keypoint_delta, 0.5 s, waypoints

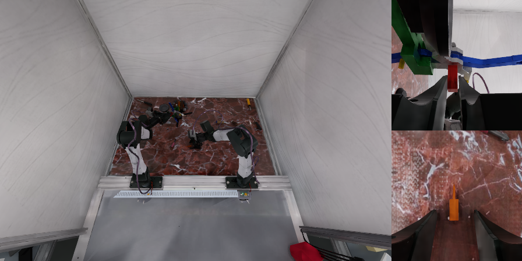R -21 944 440, -85 50 -14, -17 -2 98, 45. L -177 814 616, 70 -3 71, -6 -100 2, 11. Camera 964, 1 86 51, 100 -1 0

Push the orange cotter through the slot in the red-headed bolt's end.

R500500499492499544507501456 L500500500500511500499489501
